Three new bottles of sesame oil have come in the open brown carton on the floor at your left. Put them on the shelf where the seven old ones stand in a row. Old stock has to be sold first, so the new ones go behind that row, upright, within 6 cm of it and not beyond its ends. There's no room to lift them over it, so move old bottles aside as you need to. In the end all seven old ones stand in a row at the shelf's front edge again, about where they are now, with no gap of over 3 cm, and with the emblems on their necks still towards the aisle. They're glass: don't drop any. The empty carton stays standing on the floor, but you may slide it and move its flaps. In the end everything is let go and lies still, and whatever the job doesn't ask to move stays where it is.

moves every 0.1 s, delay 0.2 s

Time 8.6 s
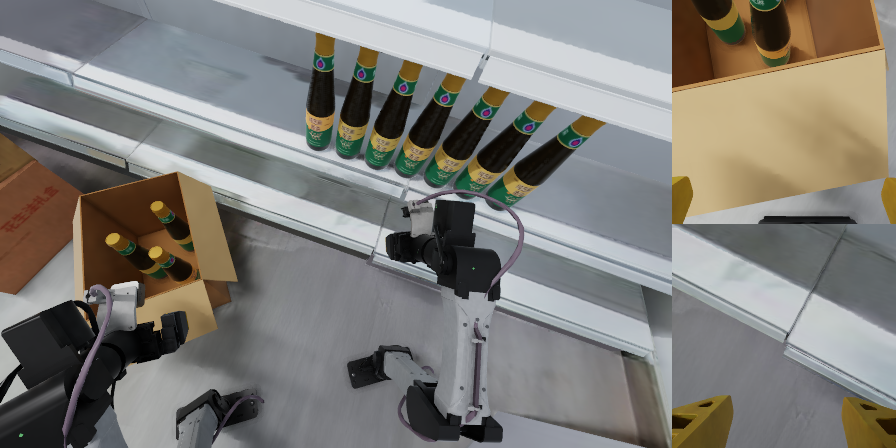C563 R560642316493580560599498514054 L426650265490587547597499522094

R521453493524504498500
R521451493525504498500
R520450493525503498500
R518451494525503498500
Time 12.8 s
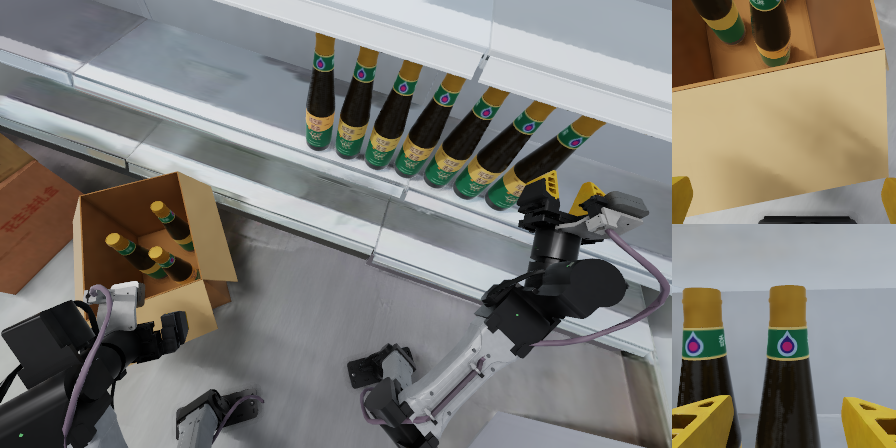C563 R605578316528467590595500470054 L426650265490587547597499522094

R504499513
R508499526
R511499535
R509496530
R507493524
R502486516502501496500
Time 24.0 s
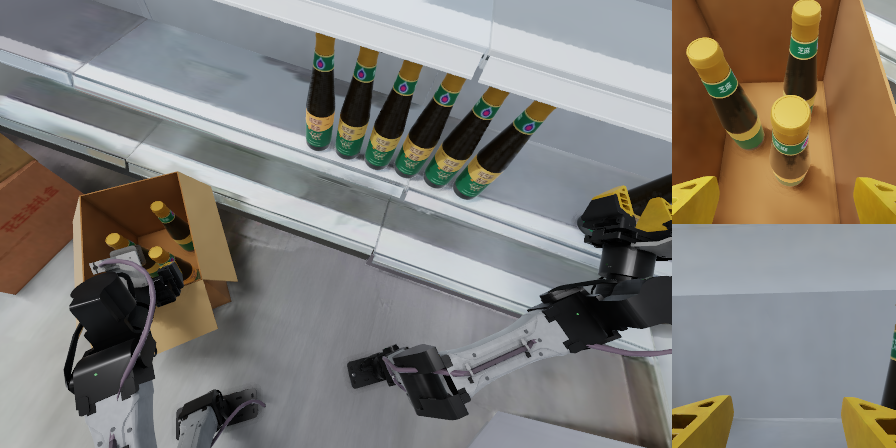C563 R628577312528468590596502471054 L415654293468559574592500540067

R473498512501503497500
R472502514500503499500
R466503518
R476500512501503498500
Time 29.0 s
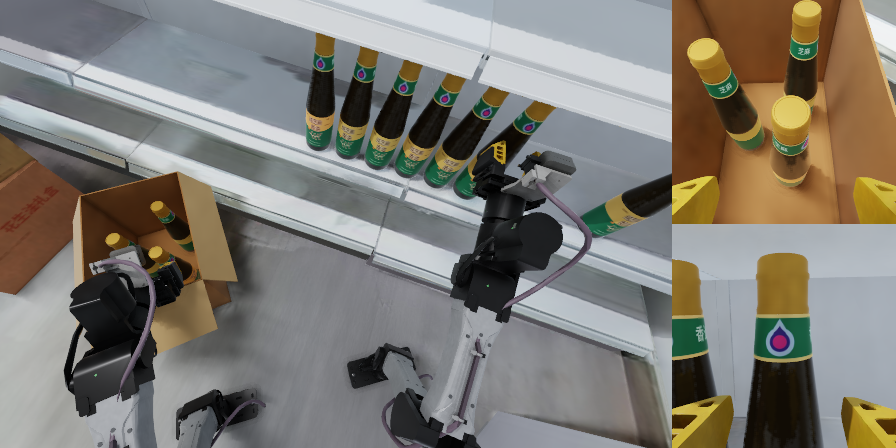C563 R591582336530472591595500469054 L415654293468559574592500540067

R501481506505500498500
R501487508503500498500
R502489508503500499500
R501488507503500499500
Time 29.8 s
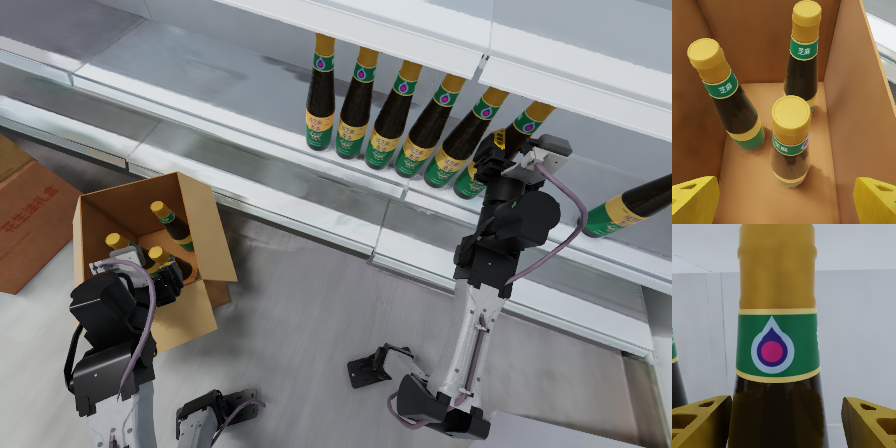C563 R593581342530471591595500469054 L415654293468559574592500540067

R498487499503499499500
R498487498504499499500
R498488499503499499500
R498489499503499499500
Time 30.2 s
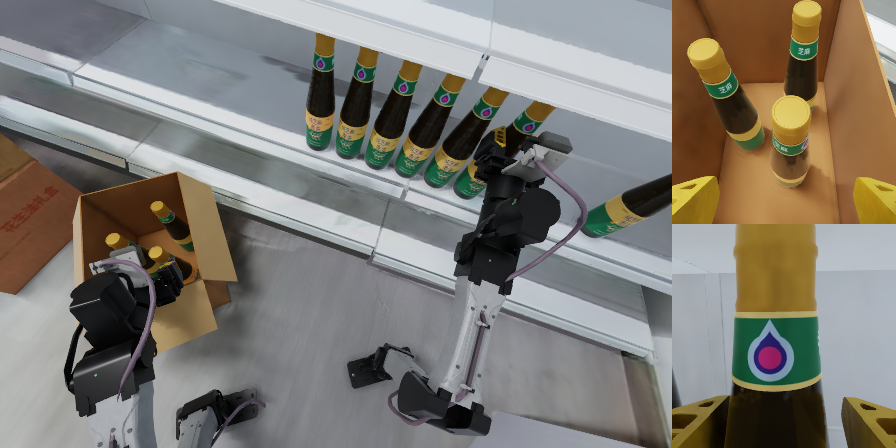C563 R593580343530470591595500469054 L415654293468559574592500540067

R498489499503499499500
R498490499503499499500
R498490499503499499500
R498490499503499499500
R498490499503499499500
R498490499503499499500
R498491499
R498494500
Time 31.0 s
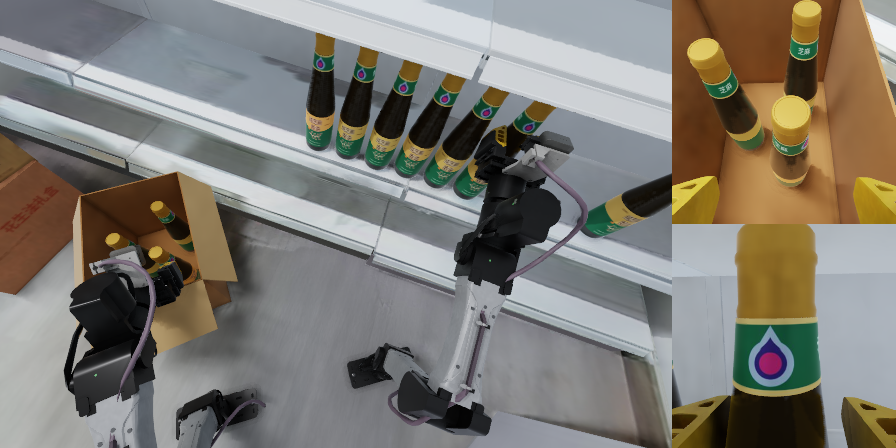C563 R593579343530469590595500469054 L415654293468559574592500540067

R499496500
R499498501
R499498500
R499498500
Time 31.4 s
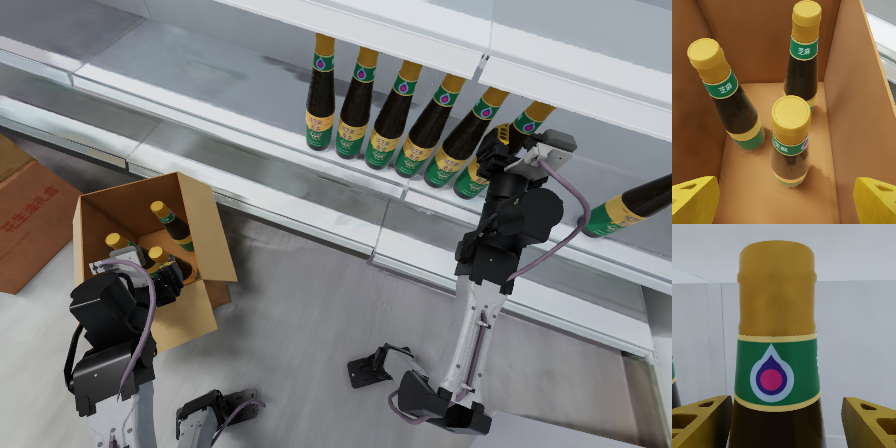C563 R593578343529468590595500469054 L415654293468559574592500540067

R499498500
R499498500
R499498500
R499498500
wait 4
R499500500500500500460 L496509511
R500499500500500500460 L492519522
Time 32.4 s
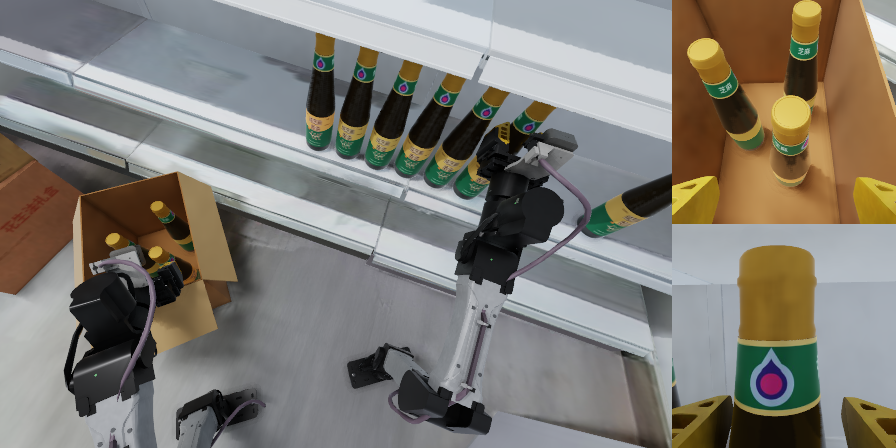C563 R593578343529467590595500469054 L415654293468559574592500540067

R501500500500501500460 L490529528
R501500500500500500460 L489537529496500498500
R501500499500501500460 L488535529497500499500
L488533527
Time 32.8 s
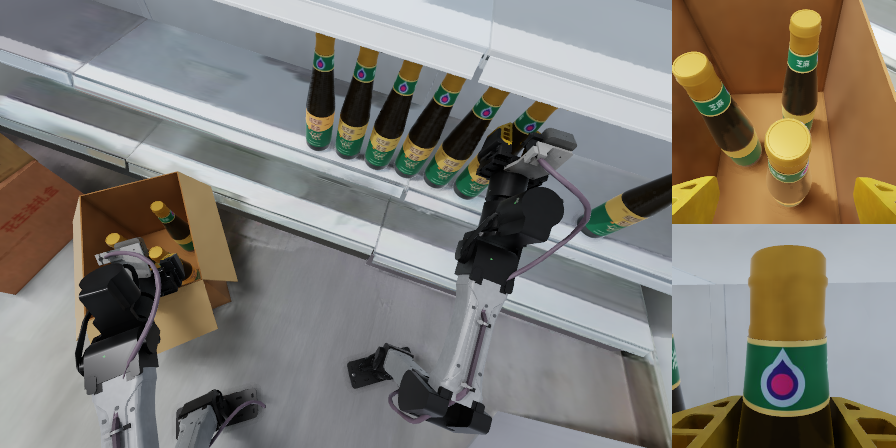C563 R593578343528467590595499470041 L412660302468557576592500539067

R501486492503501500490 L493525516497500499500
R501473485505501499490 L497516507497500499500
R501472484505501498490 L499506502
R512469476507500497490 L499504502
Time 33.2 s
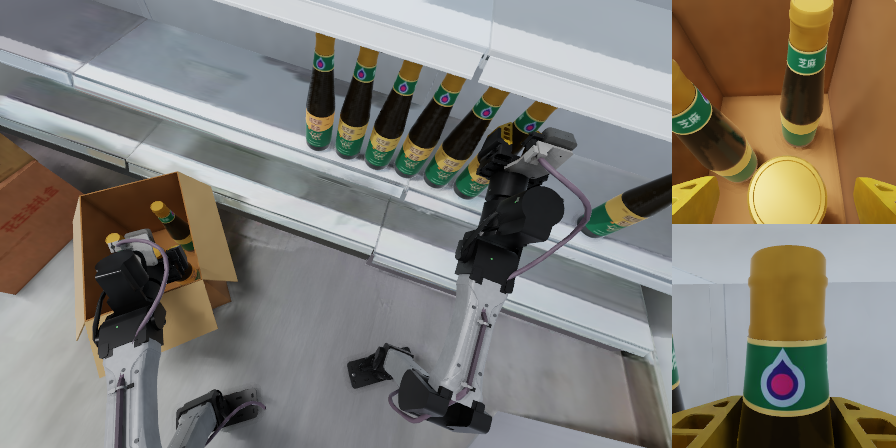C563 R593578344529469591595499470041 L409667308468558575592500539067

R524465467509501496490 L499504501
R529462462509501496490 L499505501
R527464463509500496490 L499504502
R524467467508497496490 L499504502
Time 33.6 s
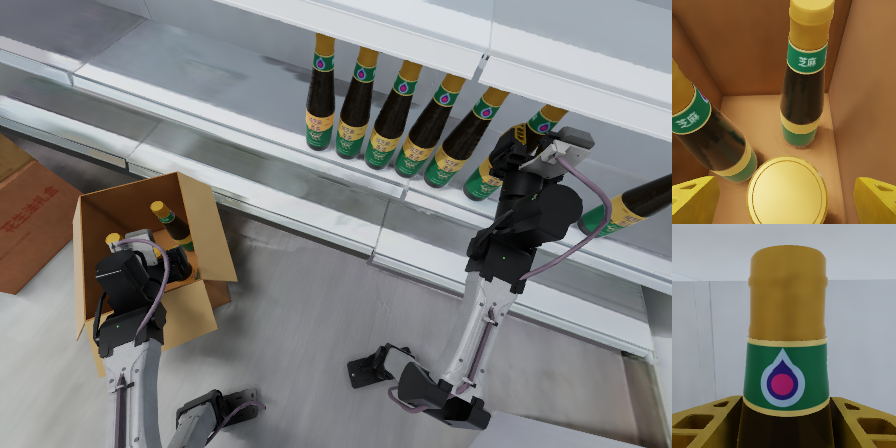C563 R603576341531469590594499467041 L409667308468558575592500539067

R525472470507497496490 L500504501
R513474476507497495490 L499504501
R513475476506497495490 L499504501
R515473475506497495490 L499504501
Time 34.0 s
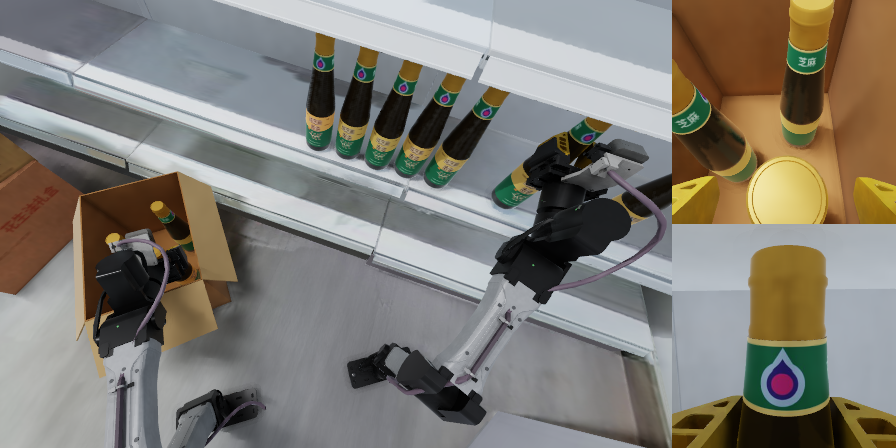C563 R616575335532469589594500466041 L409667309468558575592500539067

R524471471506498494490 L499504501
R514472475506499494490 L499504502
R513475478506499495490 L499504501
R515475479506499494490 L499503501
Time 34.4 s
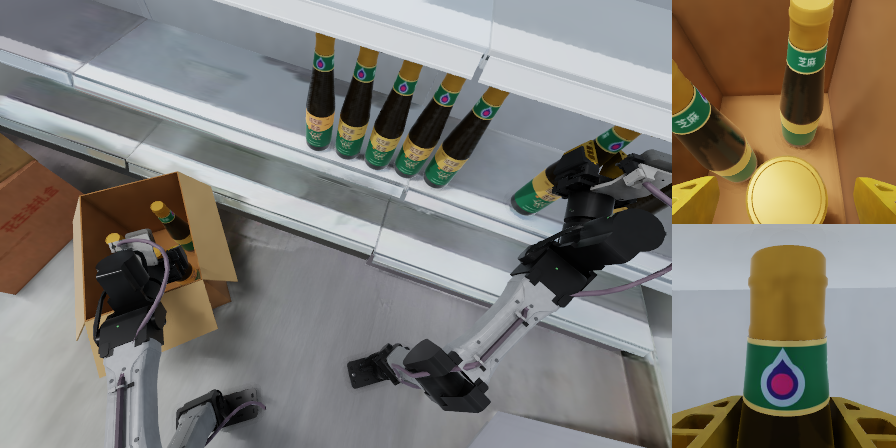C563 R628575332531468590595500467041 L409668309468558575592500539067

R521474477506500494490 L500502501
R522481481504501496490 L500502501
R516487486504500497490 L500502501
R509487489504500496490 L499502501
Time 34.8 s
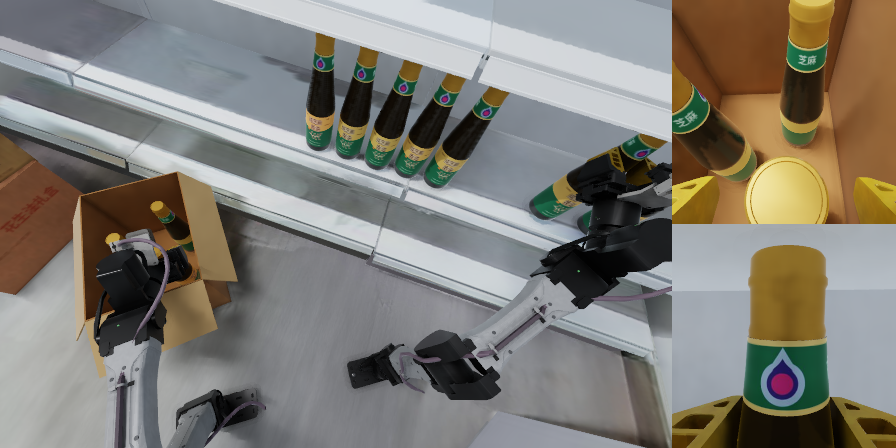C563 R638575330529468590595500469041 L409668309468558575592500539067

R502482488504501496490 L499502501
R499484488503501497490
R499488490503502498490
R500491491503502498490
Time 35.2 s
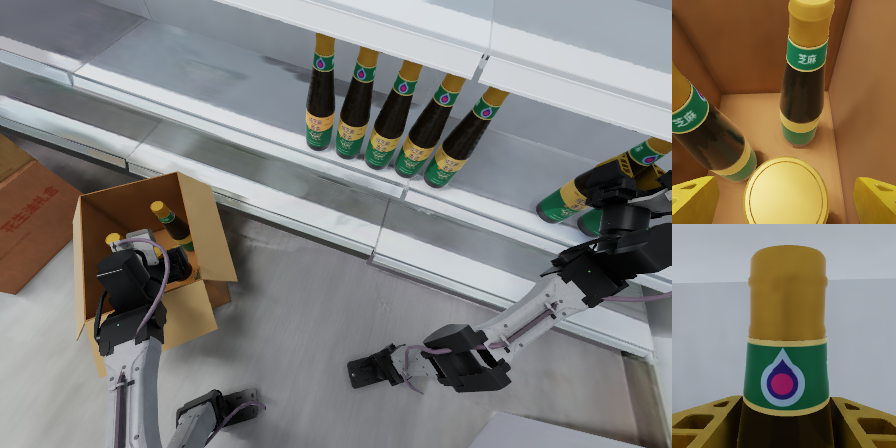C563 R642578330527468591596500472041 L409668309468559575592500539067

R502493492503503499490
R503496492502503500490
R504498492502503500490
R505501493501503501490
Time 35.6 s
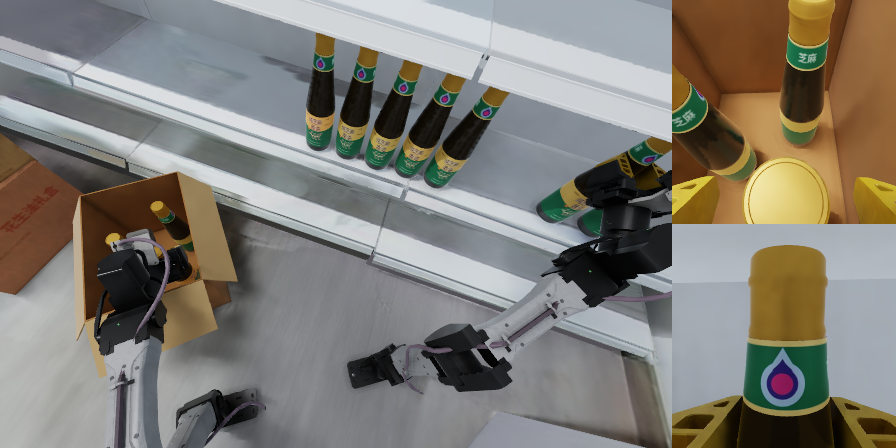C563 R642578331526468591596500472041 L409668309469559574592500539067

R506502494501503501490
R506502493501503501490
R506502493501503501490
R506502493501503502490
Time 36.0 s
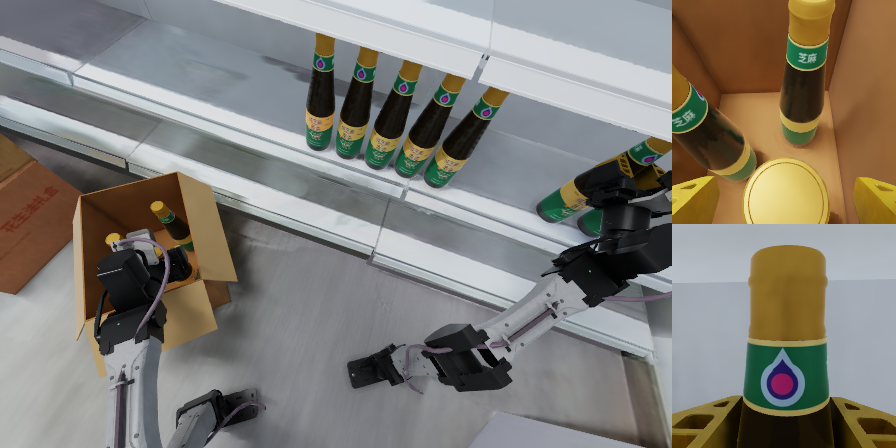C563 R642578331526468591596499473041 L409668309469559574592500539067

R506502494501504502490
R506502493501504502490
R506502493501504502490
R506502493501504502490
R506502493501504502490
R506502493501504502490
R506502494501503502490
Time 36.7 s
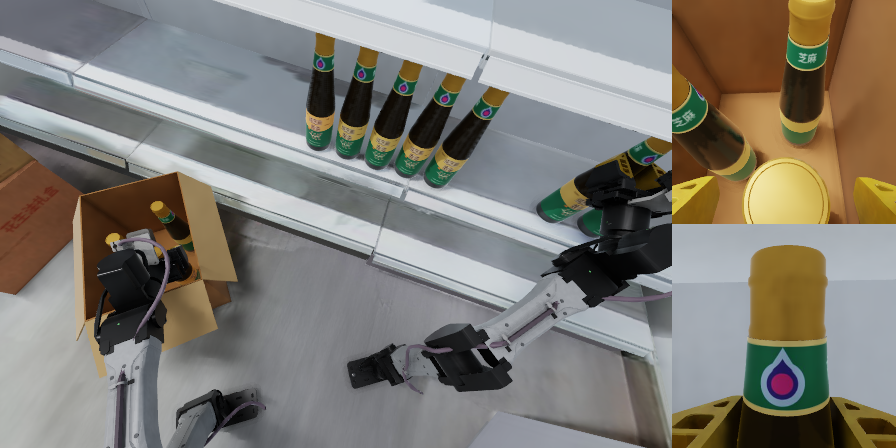C563 R642578331525468591596499473041 L409668309469559574592500539066

R506502494501503502490
R504502496
R503502497
R503502498
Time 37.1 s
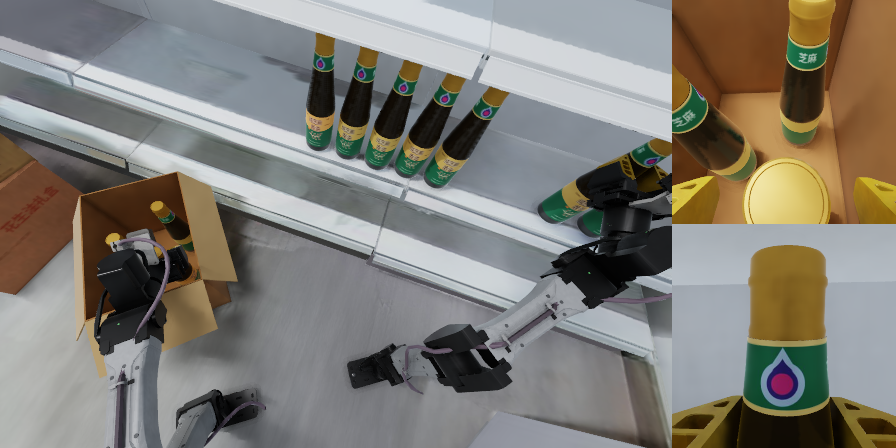C563 R643578329527467590596500471041 L409668309468559574592500539066

R502502498
R503502498
R503502498
R502502498
R502502498
R503502498
R502502498
R502502498
R502502498
R503502498
R502502498
R501501500499501501515 L500500500500500500460
R501501501499500501515 L500500500500500500460
R500501501499500500513 L500500500500500500460
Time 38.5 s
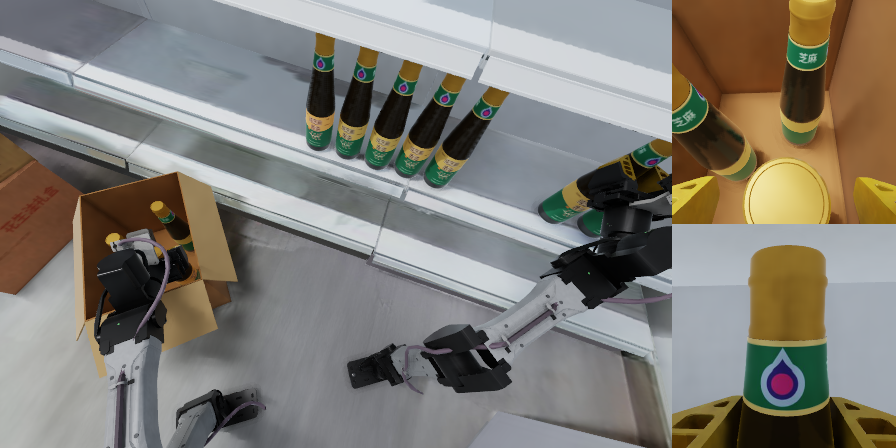C563 R643577329528467590596500470041 L409668309468559574592500539045

L500500500500500500467
R496500491 L500485499501500500467
R493500481 L501470498501500500467
R488499473 L501455498503500501490
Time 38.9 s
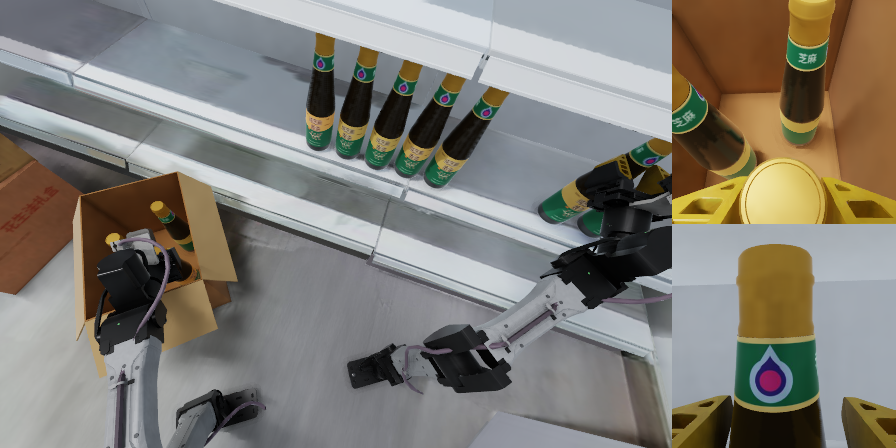C563 R644578329529467590595501469054 L409668309469559574592500539033

R488497480 L500455501506500502490
R485499477500497500500 L498442504510500504490
R483502473499496500500 L498432504511500505490
R482504466498496501500 L499423503512500505490
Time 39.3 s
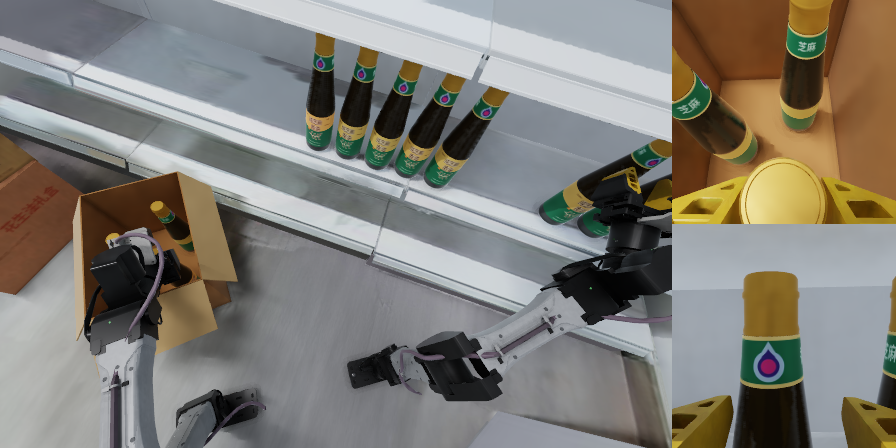C563 R642577320531466589594501467054 L410665307470565570592500539033

R483501477498495500500 L498433504513500505490
R474505483498492500500 L499434502513500505490
R468511486498491501500 L500435499512500505490
R464515482497490502500 L501429497512500505490
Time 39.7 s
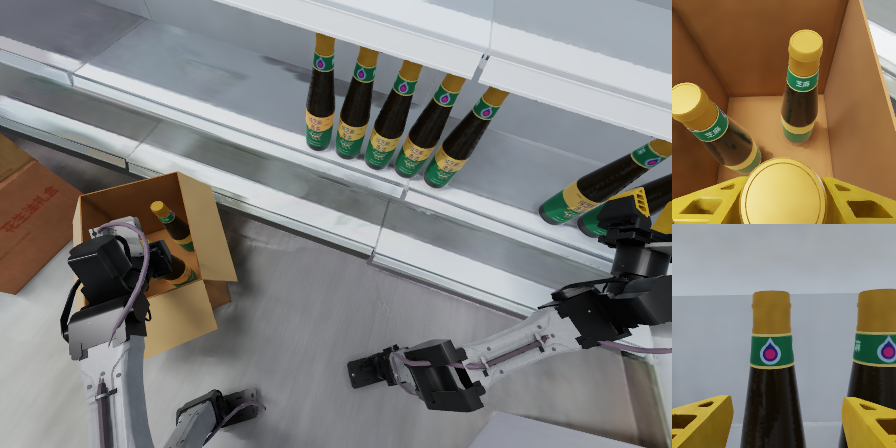C563 R638576309532465588594500466054 L410652307469562572592500539033

R470510488498491501500 L501436499513500505490
R467511496498490501500 L501435497514500506490
R464518502497489503500 L503435493513500505490
R460522502497488503500 L503430491514500506490
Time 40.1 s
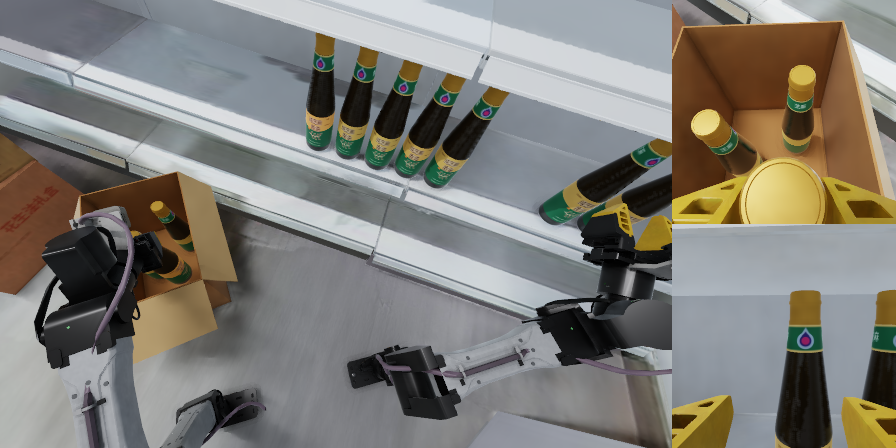C563 R628579303526464590596499471054 L410640307469559574592500539033

R467514503498490501500 L503437493514500506490
R466514504498490501500 L504436491516500507490
R465518505497490502500 L505437488515500506490
R458521505497488502500 L505432486516500506490
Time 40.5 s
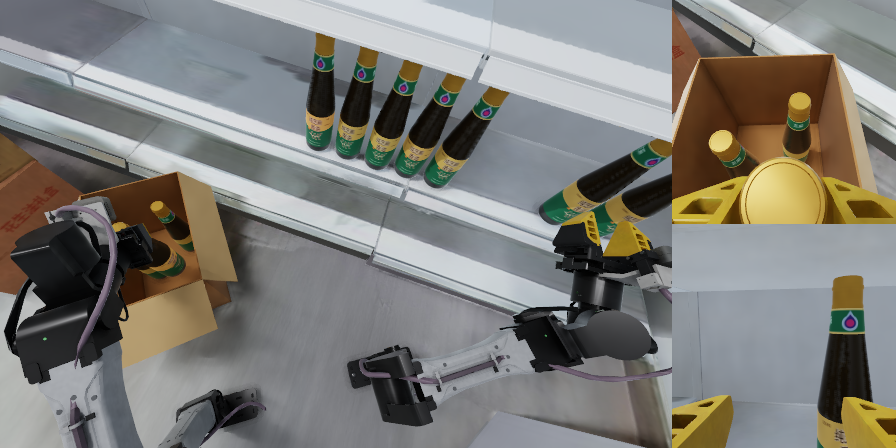C563 R617583301521465591597500477054 L411629306467554578592500539033

R466514505498490500500 L504439488515500506490
R466514505498489500500 L506437486516500507490
R465518505498489501500 L508437484516501507490
R460521505497488502500 L508432482517500507490
